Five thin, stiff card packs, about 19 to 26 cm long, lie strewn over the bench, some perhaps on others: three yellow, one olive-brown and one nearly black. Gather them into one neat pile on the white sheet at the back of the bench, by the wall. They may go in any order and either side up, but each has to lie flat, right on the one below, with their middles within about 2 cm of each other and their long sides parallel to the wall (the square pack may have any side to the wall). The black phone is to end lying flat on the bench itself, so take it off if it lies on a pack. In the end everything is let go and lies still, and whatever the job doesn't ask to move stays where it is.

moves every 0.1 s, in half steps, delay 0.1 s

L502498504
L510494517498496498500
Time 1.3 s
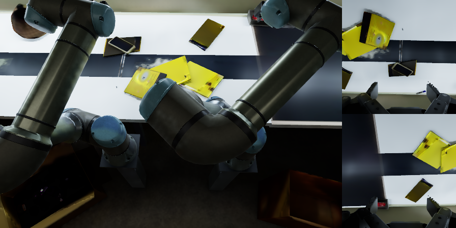C561 R588640424502589546400499507088 L427641431502589545400501504088

L521486536496492496500
L533482555494488495500
L547480574493486493500
L558480593491484493500
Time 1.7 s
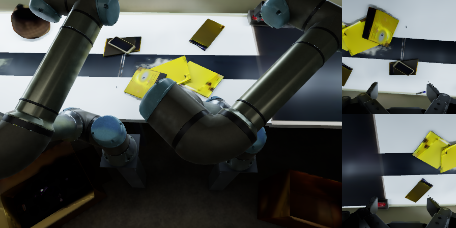C561 R588640424502589546400499507088 L432639440502591542400504497088

L572484612489480491500
L585492625489476491500
L598506638487474491500
L609520647487472491500
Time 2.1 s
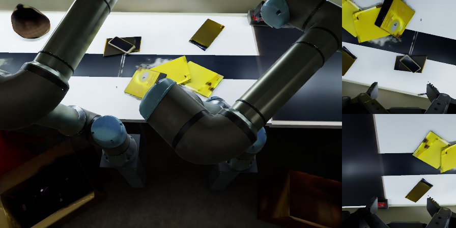C561 R588640424502589546400499507088 L445637459502593537402508484088

L618538656485470491500
L630560657485468491500
L638580659485466493500
L644602652486466495500
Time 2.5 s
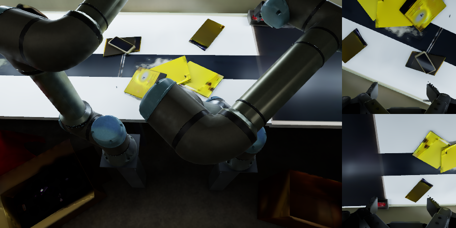C561 R588640424502589546400499507088 L470646492500596527408511462088

L645622646486466495500
L644642634486466497500
L643656620488466497500
L637668603488466499500
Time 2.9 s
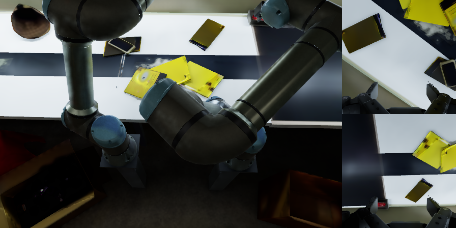C561 R588640424502589546400499507088 L493667515498598520418510444088

L628676585488468499500
L618678570490470501500
L605676553490472503500
L592666540492474503500
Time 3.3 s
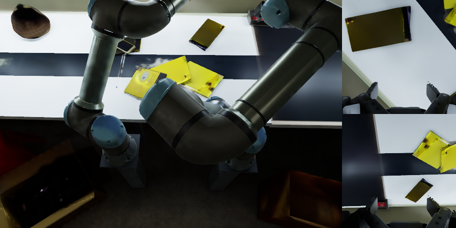C561 R588640424502589546400499507088 L517699530495599512431505428088

L577652527492478503500
L566634516494482503500
L551610510496486502500
L537584505498488502500
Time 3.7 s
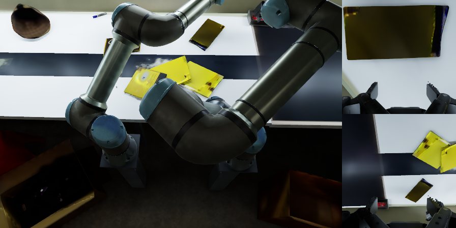C561 R588640424502589546400499507088 L530726535492599507442501419088

L520550502498492500500
L510522501
L504506500
hold
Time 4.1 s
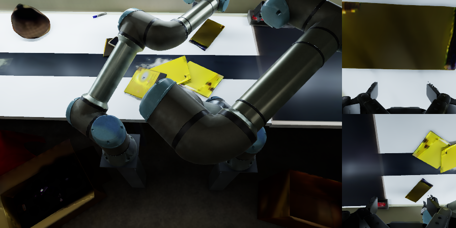C561 R588640424502589546400499507088 L534734536491599505445500416088

hold
hold
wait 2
L500502500500502500461
L500504500500502500461
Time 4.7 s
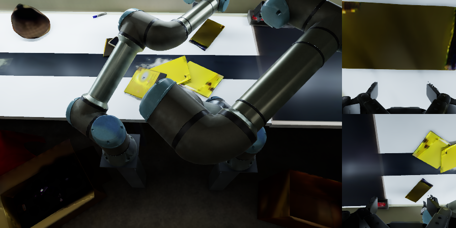C561 R588640424502589546400499507088 L534735536491599505445500416087

L502506502500502500462
L502506502500500500479
L504506502
L504504500
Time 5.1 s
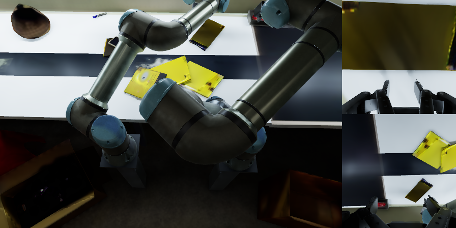C561 R588640424502589546400499507088 L534736536491599505445500417049

L504504500
L504504500
L502504500
L502504500
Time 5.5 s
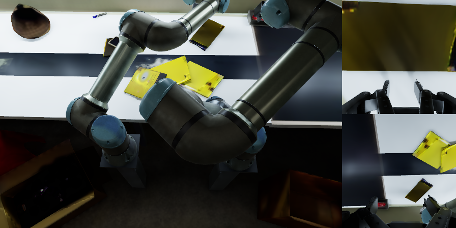C561 R588640424502589546400499507088 L535736536491599505445500417049

L500504500
L500504500
L500506500
L500508500
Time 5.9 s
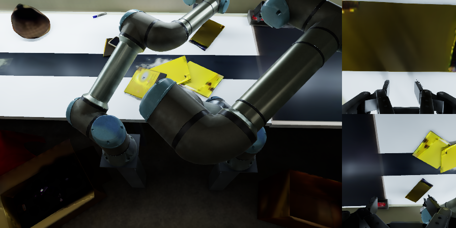C561 R588640424502589546400499507088 L535737536491599505445500417049

L500508500
L500506500
L500506498
L500504498
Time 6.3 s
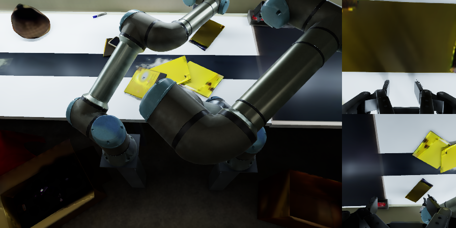C561 R588640424502589546400499507088 L535738536491599505445500417049

L500504500
hold
L500504500
hold
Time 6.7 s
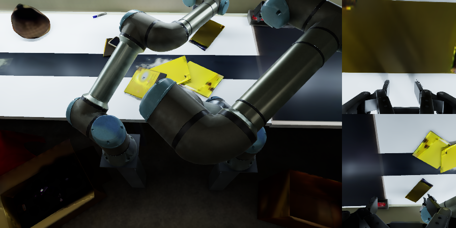C561 R588640424502589546400499507088 L535739536491599505445500417049

L500502500
L500502500
hold
L500504500
hold
L500504500
L500504500
L500504500
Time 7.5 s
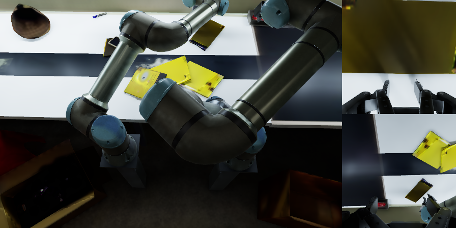C561 R588640424502589546400499507088 L535740536491599505445500417049

L500504500
hold
L500504500
hold
L500504500
hold
L500504500
hold
L500504498
hold
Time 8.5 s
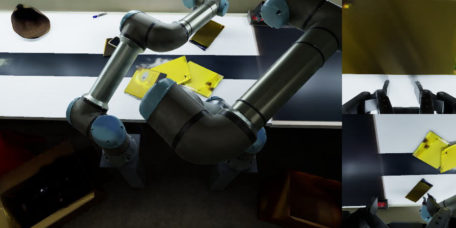C561 R588640424502589546400499507088 L535741536491599505445500417049

L500502500
L502498502
hold
L500504500
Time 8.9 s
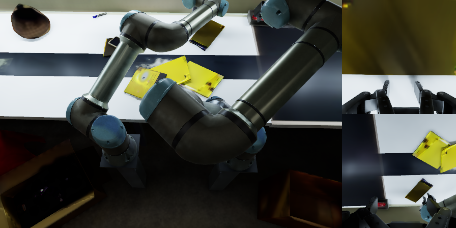C561 R588640424502589546400499507088 L535741536491599505445500417049

L500504500
L500504500
L500504500
L500504500
L500504500
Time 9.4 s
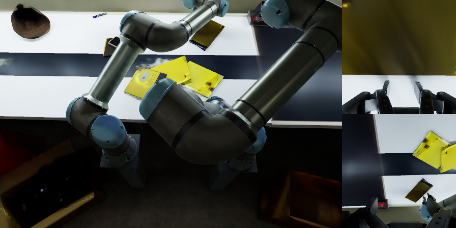C561 R588640424502589546400499507088 L535742536491599505445500417049

L500504500
L500504500
L500500500
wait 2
L500498500
L500496500
hold
L502498500
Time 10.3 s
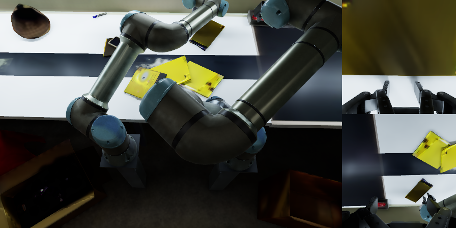C561 R588640424502589546400499507088 L535742536491599505445500417049

L506498495
L507498493
L505498494
L502496498
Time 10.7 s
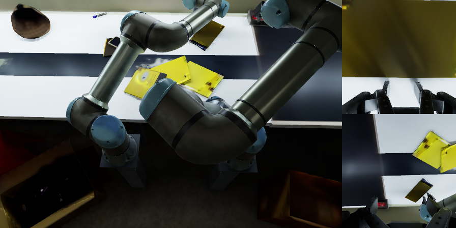C561 R588640424502589546400499507088 L536742536491599505445500417049

L500496500
L500496500
L500496500
hold
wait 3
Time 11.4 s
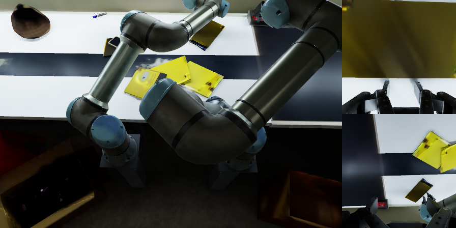C561 R588640424502589546400499507088 L536741535491599505445500417049

hold
L502500500
L504500498
L508500495
L510500495
L512500495500504500500
L514500495
L517500492500508500500
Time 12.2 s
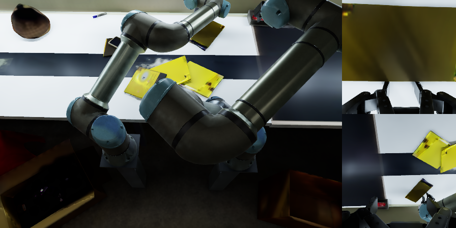C561 R588640424502589546400499507088 L538741534491599505444500417049

L519500492500508500500
L523502488500510500500
L527500488500510500500
L531502485500510500500
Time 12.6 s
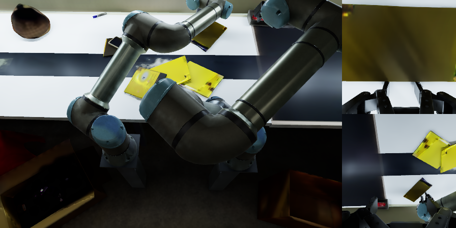C561 R588640424502589546400499507088 L541741533492599506440500420049

L521500490500506500500
L519504488500506500500
L521504486500508500500
L529502483500512500500
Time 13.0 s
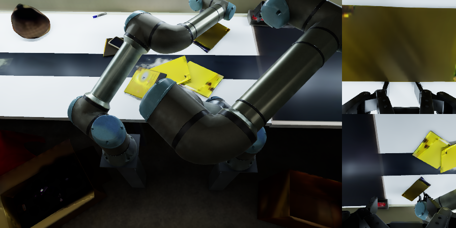C561 R588640424502589546400499507088 L546741531492599507436500423049

L529500483500512500500
L529500483500512500500
L525500486500508500500
L523500486500508500500
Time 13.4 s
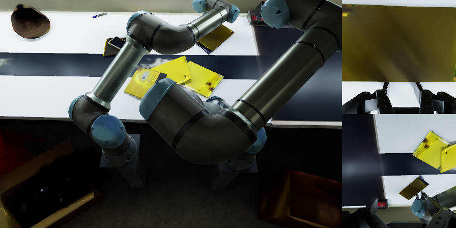C561 R588640424502589546400499507088 L551742528493599507431500428049

L525500484500508500500
L527500482500512500500
L529500481500510500500
L527500482500510500500
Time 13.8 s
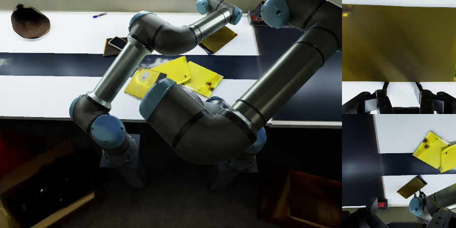C561 R588640424502589546400499507088 L555741525493599508427500432049

L523500484500508500500
L521500484500510502500
L523500482500510500500
L524500480500512500500
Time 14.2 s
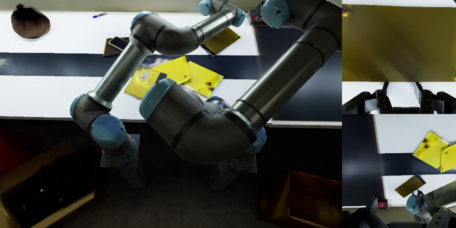C561 R588640424502589546400499507088 L560742521493599508423500436049

L524500480500510500500
L523500482500510500500
L521500482500508500500
L511500489
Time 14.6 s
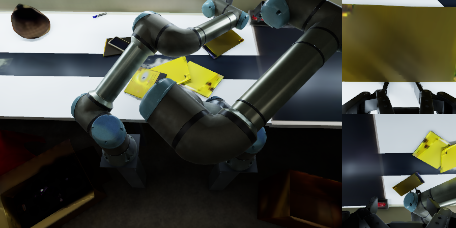C561 R588640424502589546400499507088 L564742518494599508419500441049

L506500495
L498500504
L497492506
L493486509
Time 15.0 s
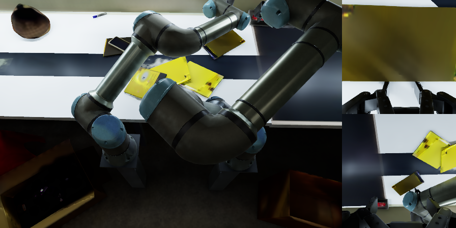C561 R588640424502589546400499507088 L565741517494599509418500442049

L489466513
L487444517
L491454513
L495480506
